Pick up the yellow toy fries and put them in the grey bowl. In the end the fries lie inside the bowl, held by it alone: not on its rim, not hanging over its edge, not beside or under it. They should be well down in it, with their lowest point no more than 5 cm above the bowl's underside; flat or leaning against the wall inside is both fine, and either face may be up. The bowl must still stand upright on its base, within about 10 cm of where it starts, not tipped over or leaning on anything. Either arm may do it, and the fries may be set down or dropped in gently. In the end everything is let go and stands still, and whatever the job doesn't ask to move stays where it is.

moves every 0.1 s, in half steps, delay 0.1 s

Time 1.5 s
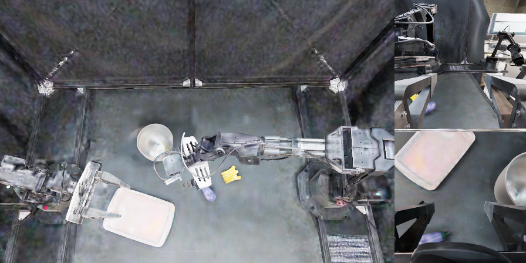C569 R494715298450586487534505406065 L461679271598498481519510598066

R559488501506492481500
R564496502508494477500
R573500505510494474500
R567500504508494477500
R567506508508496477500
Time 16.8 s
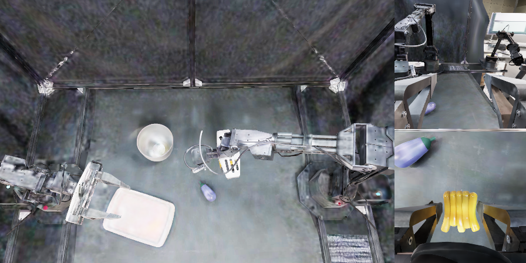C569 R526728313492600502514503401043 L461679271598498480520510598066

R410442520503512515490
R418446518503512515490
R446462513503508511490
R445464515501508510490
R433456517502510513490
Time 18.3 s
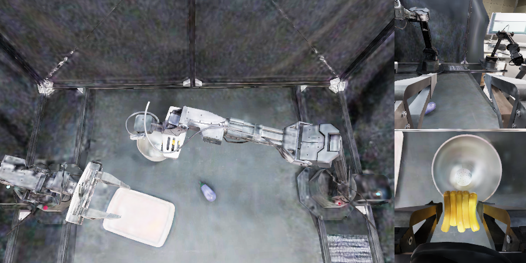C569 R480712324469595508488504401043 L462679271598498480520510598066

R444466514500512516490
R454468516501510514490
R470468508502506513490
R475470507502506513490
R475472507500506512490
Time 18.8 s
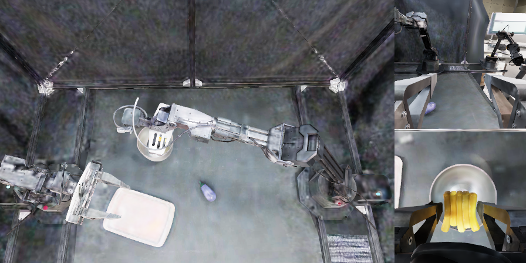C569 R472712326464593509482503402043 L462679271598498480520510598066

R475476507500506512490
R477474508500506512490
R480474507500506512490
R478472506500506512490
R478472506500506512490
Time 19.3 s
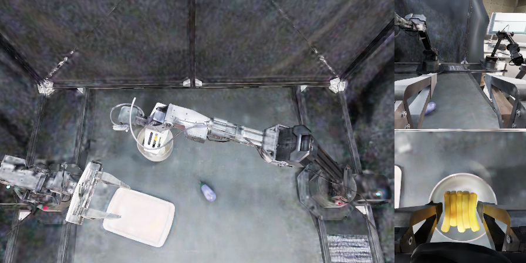C569 R468713327461592510479502402043 L462679271598498480520510598066

R485470505501504510490
R491468504501504510490
R493468501502502508490
R495468502502502508490
R496468502501502507490
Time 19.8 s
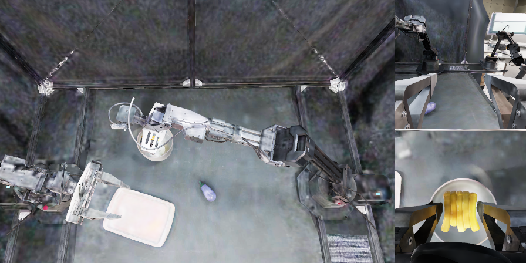C569 R466714328460591510478501403043 L462679271598498480520510598066

R495468502501502507490
R496470502502502505490
R496468500503502506490
R497468501503502506490
R496466502502502508490
R496466500501502507490
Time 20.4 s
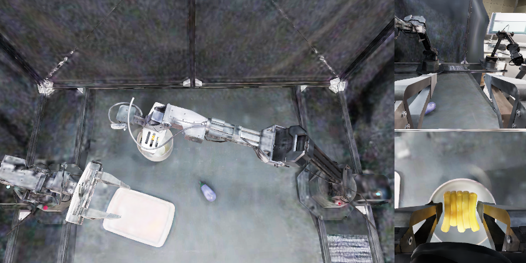C569 R466714328460591511477502403043 L462679271598498480520510598066

R497468498501502507490
R497466501501502507490
R497466498501502507490
R497466498501502507490
R497490498501500507490
R494512494501500507490
R492528493502500505490
R492528491502500508490
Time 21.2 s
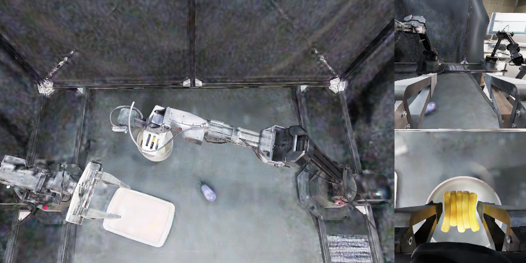C569 R466721327461592510478501403043 L462679271598498480520510598066

R492522491502498508490
R492510491502498508490
R492496491502500508490
R491492492501500507490
R492482491501500507514
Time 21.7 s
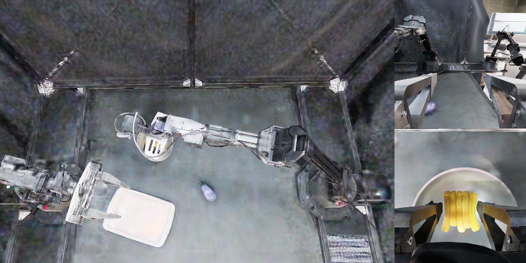C569 R466731327460591510478501403043 L462679271598498480520510598066

R493476492501500507509
R492474491502498505507
R492472491
R492468491502498505500
R492468493501500507500
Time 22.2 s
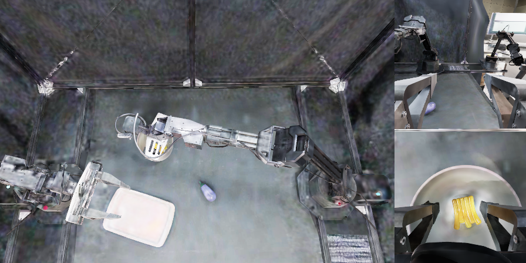C569 R466732327460591510478501403052 L462679271598498480520510598066

R493444492502500508500
R494418490502498508500
R507384488502500508500
R518358485503500511500
R540348482504500514500
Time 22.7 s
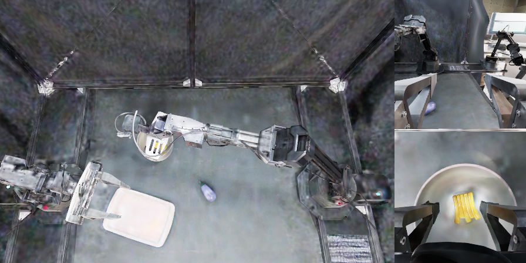C569 R469724327462592509478501403052 L462679271598498480520510598066

R561354477504500514500
R574388471503500511514
R578414473503500511514
R568436474504500509508
R559446476502500508500
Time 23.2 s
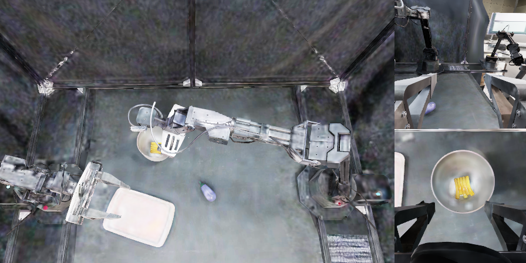C569 R482709324460591510477501403064 L462679271598498480520510598066

R552460474502500508500
R545462477502500508500
R534464480502498508500
R526466483502498508500
R521468484502498508500
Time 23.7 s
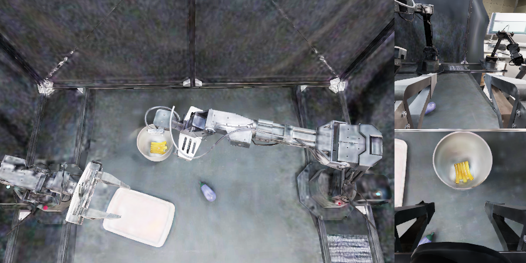C569 R493706321459591511477502403065 L462679271598498480520510598066

R518470485502498508500
R515470486501500507500
R515472486501500507500
R514472487501498507500
R511472488502498508500
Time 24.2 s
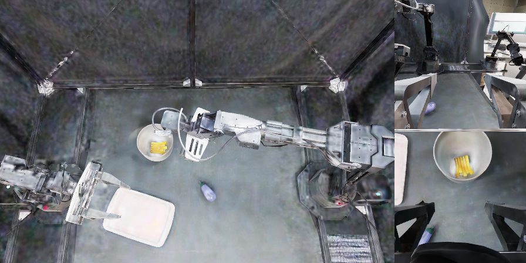C569 R497706320459590511477501403065 L462679271598498480520510598066

R506472490501500507500
R500472491502500505500
R499474493503498506500
R498474492503498506500
R496474491501500507500
R499474490501500507500
R499474490502498505500
R498472492501500507500
R496472491501500507500
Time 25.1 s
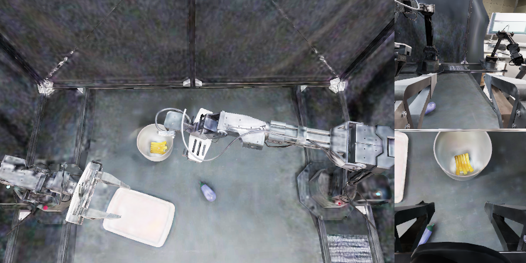C569 R499706320458590511477501403065 L462679271598498480520510598066

R496472491502498508500
R498472492503498506500
R498474492502500505500
R498474492
R496472491501498507500
R496472491501498507500
R495472493502500508500
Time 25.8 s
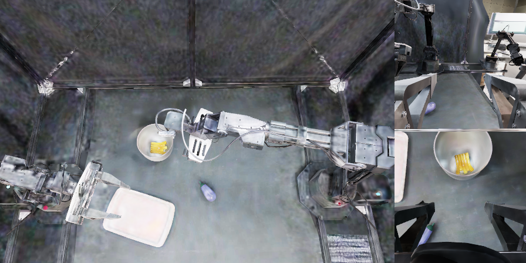C569 R499706320459590511477501403065 L462679271598498480520510598066

R495472493503500506500
R495474493502498505500
R496474491502498505500
R496472491501500507500
R495472493502500508500
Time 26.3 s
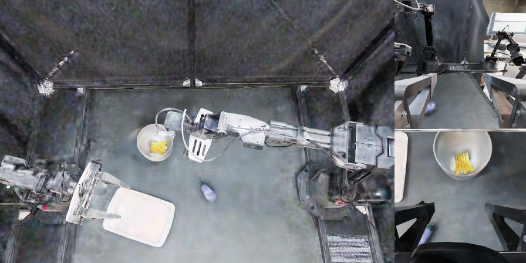C569 R499706320459590511477501403065 L462679271598498480520510598066

R495472493501498507500
R496472491501498507500
R496472491502500505500
R497472494503500506500
R495472493503498506500
R496472491502498508500
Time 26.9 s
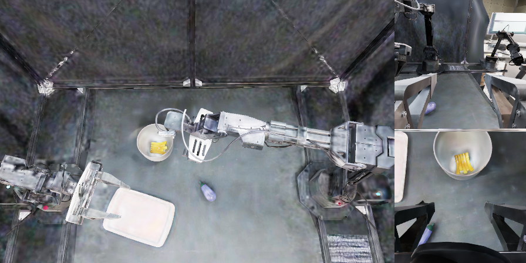C569 R499706320459590511477501403065 L462679271598498480520510598066

R494472490501498507500
R494472490501498507500
R496474491501500507500
R495472493502500505500
R495470493503498506500
R497472494503498506500
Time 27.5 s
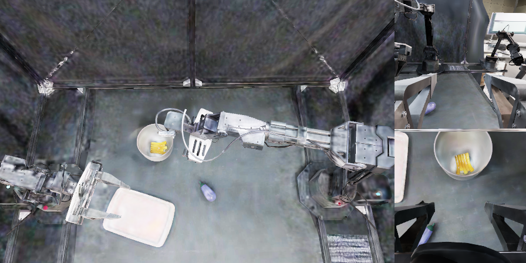C569 R499706320459590511477501403065 L462679271598498480520510598066

R495472493502500508500
R493472492502498508500
R496472491501498507500
R497472489501498507500
R496472491502498505500
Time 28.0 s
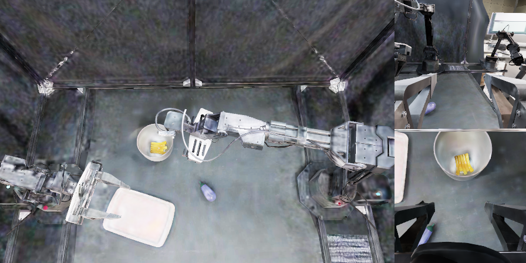C569 R499706320458590511477501403065 L462679271598498480520510598066

R498474492
R497474494502500505500
R494470494502500508500
R496472491502498508500
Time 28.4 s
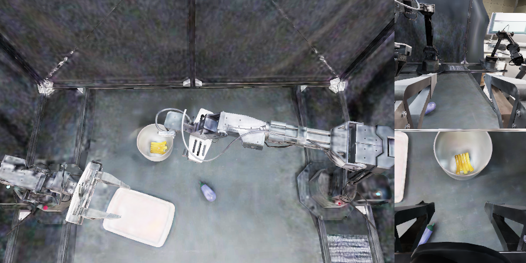C569 R499706320459590511477501403065 L462679271598498480520510598066

done
